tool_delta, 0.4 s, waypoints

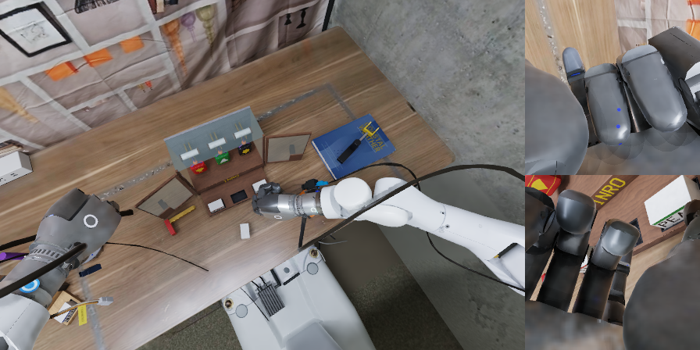R 10 703 194, -34 57 74, 91 0 42, 52, tips -55 -128 241, -53 -193 241, -11 -127 172, 11 -127 167, 23 -134 139. L -331 471 65, -74 64 18, 24 0 97, 41, tips -75 139 221, -75 192 222, -32 148 128, -13 151 125, 2 166 111. Camera 776, 0 94 33, 100 0 0

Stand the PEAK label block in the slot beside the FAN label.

R492500552500500500503t500500500i500500500 L499499500500500500503t500500500i500500500l500500500
